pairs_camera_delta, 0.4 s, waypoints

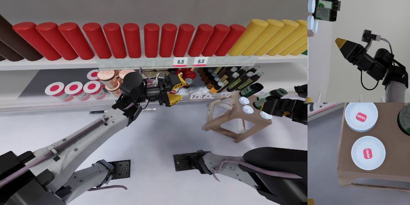R 500 31 356, 10 -4 99, 96 28 -8, 69. L 106 -47 343, 99 -12 5, -4 -61 -79, 69. Camera 572, 4 -48 -87

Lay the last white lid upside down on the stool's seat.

R: position x=-5 y=-8 z=-12 rotation rx=+2.1 ry=+0.7 rz=-0.9 grip=+1 | L: position x=+0 y=+0 z=+0 rotation rx=-0.1 ry=+0.0 rz=+0.0 grip=+1
